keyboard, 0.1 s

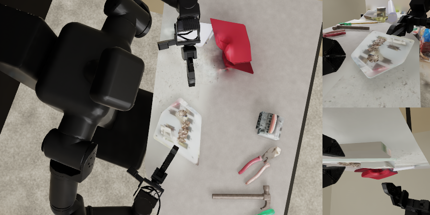R 60 1330 68, 53 15 84, 10 -99 12, 18. L 133 1266 350, 12 53 -84, -8 85 52, 0. Camera 1364, 0 98 19, 100 0 0

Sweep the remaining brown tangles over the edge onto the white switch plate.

R> a5 r2 s7
